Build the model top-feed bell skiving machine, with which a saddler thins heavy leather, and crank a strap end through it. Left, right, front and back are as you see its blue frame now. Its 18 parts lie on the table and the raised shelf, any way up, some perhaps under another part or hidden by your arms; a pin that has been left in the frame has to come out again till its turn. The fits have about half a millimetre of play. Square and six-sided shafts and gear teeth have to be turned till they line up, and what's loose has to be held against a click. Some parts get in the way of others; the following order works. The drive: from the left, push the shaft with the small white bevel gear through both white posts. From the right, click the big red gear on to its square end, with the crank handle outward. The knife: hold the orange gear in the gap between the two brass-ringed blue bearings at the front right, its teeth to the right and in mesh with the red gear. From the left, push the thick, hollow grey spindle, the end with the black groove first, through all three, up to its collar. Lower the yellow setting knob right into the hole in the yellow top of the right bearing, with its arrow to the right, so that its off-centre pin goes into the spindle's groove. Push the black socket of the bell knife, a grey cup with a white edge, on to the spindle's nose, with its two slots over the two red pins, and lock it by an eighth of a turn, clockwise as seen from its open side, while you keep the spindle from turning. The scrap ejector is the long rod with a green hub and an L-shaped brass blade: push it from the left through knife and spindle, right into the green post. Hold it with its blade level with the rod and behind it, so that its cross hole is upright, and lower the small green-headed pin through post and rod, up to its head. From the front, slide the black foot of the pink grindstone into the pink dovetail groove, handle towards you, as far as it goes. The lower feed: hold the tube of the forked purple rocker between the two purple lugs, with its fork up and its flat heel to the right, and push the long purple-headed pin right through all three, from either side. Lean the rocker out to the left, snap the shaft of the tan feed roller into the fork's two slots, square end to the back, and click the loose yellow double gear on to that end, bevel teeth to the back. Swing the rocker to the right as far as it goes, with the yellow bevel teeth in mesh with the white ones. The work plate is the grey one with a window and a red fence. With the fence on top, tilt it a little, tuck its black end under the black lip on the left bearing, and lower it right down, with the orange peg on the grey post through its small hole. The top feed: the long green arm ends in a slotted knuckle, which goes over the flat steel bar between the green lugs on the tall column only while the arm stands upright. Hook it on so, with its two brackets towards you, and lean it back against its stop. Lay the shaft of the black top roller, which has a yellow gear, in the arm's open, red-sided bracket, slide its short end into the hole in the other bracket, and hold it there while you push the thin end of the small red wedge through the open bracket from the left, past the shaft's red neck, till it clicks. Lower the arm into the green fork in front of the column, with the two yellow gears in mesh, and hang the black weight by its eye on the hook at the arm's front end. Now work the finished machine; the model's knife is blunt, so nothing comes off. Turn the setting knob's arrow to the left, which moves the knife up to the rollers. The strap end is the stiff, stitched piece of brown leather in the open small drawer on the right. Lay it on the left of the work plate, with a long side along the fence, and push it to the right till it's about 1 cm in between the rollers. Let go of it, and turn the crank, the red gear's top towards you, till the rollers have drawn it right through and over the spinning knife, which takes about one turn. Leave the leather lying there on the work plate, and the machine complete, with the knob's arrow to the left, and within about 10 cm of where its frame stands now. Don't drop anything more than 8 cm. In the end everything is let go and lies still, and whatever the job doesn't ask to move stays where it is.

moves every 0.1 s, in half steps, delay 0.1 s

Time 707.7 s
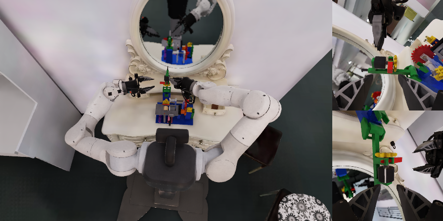C562 R510730428432538563427462444031e589657337 L482740426595512529506585447044e394730331

R494472502499510492500 L500494500493488493500
R490472505497514488500 L498490502491484491500
R486468503497516488500 L500490500491482489500
R490474501499512492500 L500494498495488492500
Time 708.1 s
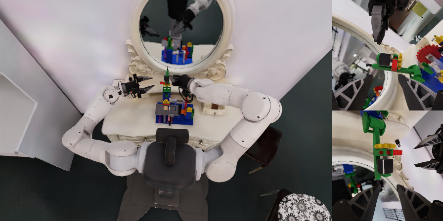C562 R510726429442544568419466453031e585652334 L481739427591508540517581445044e392729327

R486480505497514488500 L498494500491484491500
R485486511495524482500 L491488509489474485500
R475484514496526478500 L489488507487470483500
R475490514494526478500 L487492509486470481500
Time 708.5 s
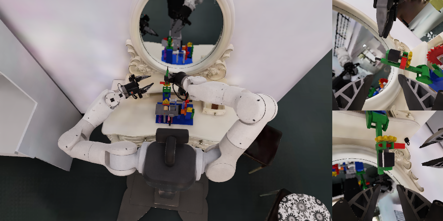C562 R508723431459553575409474468031e576647332 L478737429583504555534575443044e390726323

R477496514497524482500 L485494509487474483500
R479498514497522482500 L483498511487476485500
R485502509497516488500 L489496509491482489500
R485504507497514488500 L489500509493484491500
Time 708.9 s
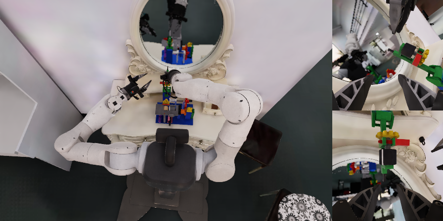C562 R506723434477559578403484483031e564645332 L474735432573501568550567445044e388724320

R491512507495518486500 L483500513491480489500
R484512505497516486500 L481500514491480489500
R488516505497516488500 L483498511491482489500
R492522503497518488500 L481500516491480489500
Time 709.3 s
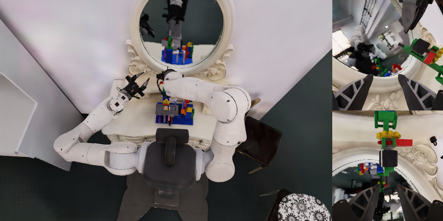C562 R505725435493562578400493496031e555645334 L470735435563500578562560450044e388723319

R492522503495518488500 L481500516491480489500
R492516501497510492500 L491502509493488493500
R492506501 L489502509495488492500
R496502500 L483502513493484489500
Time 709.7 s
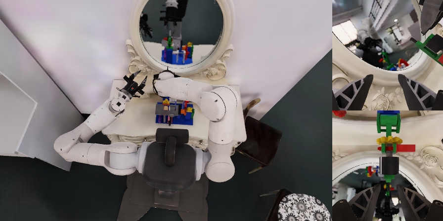C562 R504729435504564577400500506031e547647336 L466735439553500585572553455044e388724319

L481502514491482489500
R496502498 L489500509493488493500
R496502498 L489500509493488493500
R496502498 L483500515493484489500
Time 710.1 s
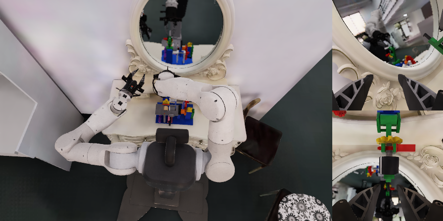C562 R504728436504564577400500506031e547647336 L461736442542503591580546462044e389725320

R496502498 L481498518493482489500
R496502498 L489498511495488492500
R496502498 L489498511495486492500
L481500514491482489500
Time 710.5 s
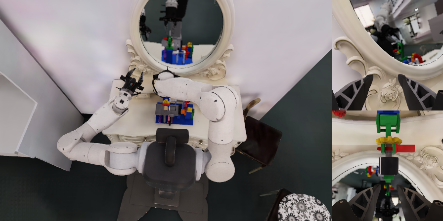C562 R504729435504564577400500506031e547647336 L457736445531504595587539470044e390728322

L481500516491482489500
L489498511495488492500
L489504511495488492500
L479506516493482489500
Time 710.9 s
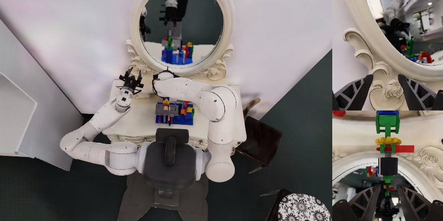C562 R504729435504564577400500506031e547647336 L454736448521507598592532478044e392731324

L477508518491480489500
L489504511495488492500
L491510509495488492500
L485518511493484491500
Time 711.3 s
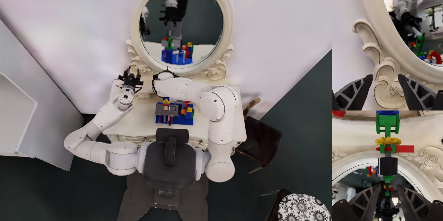C562 R504729435504564577400500506031e547647336 L451737450511511599596526487044e394734327

L485520511491482489500
L487514509493486493500
L493518507496488494500
L491526507495486492500
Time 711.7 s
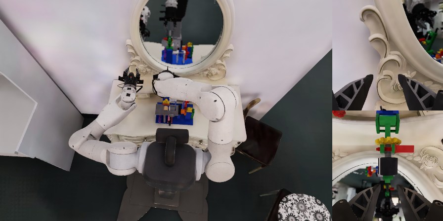C562 R504729435504564577400500506031e547647336 L447741452499515599598520498044e398739330

L493532507493486491500
L493534507493488493500
L494530504494488495500
L496532502494490495500
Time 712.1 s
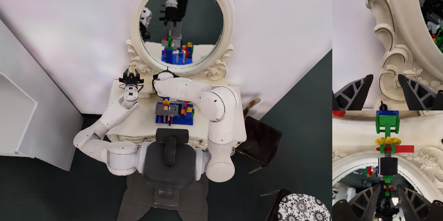C562 R504729435504564577400500506031e547647336 L445746454491519598599515506044e401743332

L498534502496492494500
L496536502496492494500
L498538500494490495500
L498534500496490494500
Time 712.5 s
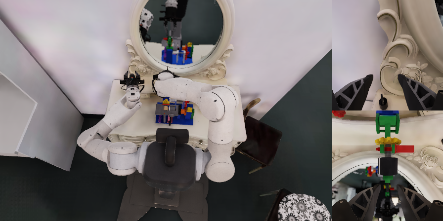C562 R504729435504564577400500506031e547647336 L444752454485522596599512513044e404746333

L500536500496492494500
L498536500496492494500
L500524500496494496500
L500526500496494496500
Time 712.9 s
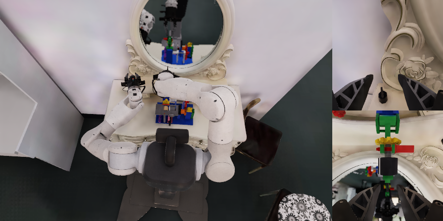C562 R504729435504564577400500506031e547647336 L444757454481525595598509517044e407749334

L500530500496492496500
L500536500496492494500
L498536500496492494500
L496536500496492496500
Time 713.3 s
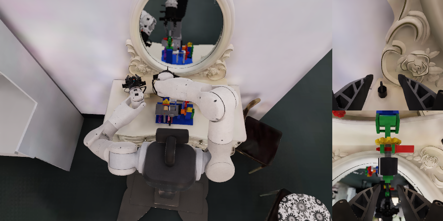C562 R504729435504564577400500506031e547647336 L443762455477527593597507522044e410751335

L500536500496492494500
L500534500496492494500
L500528500496492496500
L498528498496492496500
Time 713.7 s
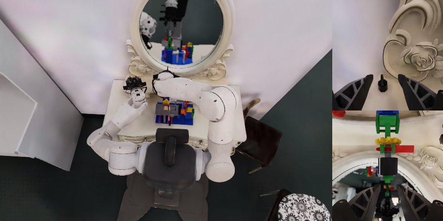C562 R504729435504564577400500506031e547647336 L443768455472531591596504528044e413754336

L500526500498494496500
L500524500498494496500
L500524498496496496500
L500520498496496498500
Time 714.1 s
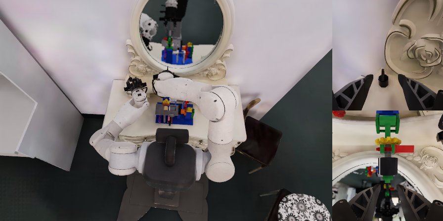C562 R504729435504564577400500506031e547647336 L442772455469533589595503532044e416756337

L500520498498496498500
L502518500498496496500
L500516500
L500514498498496498500
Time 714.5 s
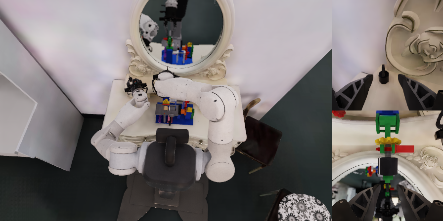C562 R504729435504564577400500506031e547647336 L442775456467535588594502534044e417757337

L500512498
L502512500500496498500
L502512500
L504514498498498498500
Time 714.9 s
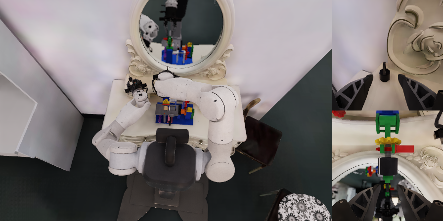C562 R504729435504564577400500506031e547647336 L442777456466535587593501536044e418757338

L500512498498498498500
L502514500498496496500
L500514500
L502512500
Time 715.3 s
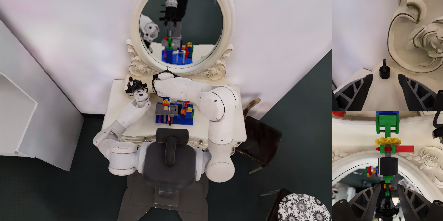C562 R504729435504564577400500506031e547647336 L442779456464537586592500538044e419758338

L500512498498498498500
L502510498
L502506498
L502504500
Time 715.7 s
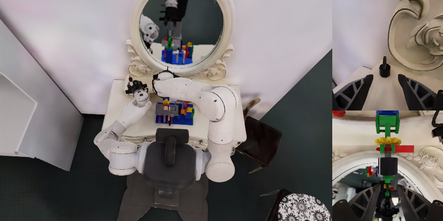C562 R504729435504564577400500506031e547647336 L441780456464537586592500539044e420758338

L502504500
L502504498
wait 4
R501508508
R501514516
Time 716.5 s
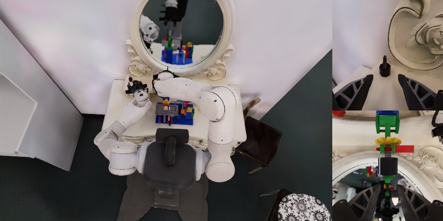C562 R503729436504564577400500506031e547648337 L442781456464538585592500539044e420758338

R504518520
R503514518
R501514516
R501512514
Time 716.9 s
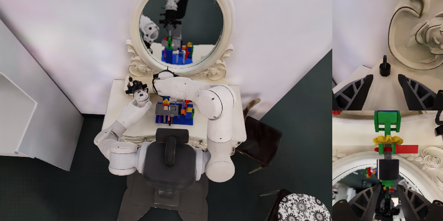C562 R504732439504564577400500506031e546650340 L442781456464538585592500539044e420758338

R501508510
R503506510
R501508510
R503510510
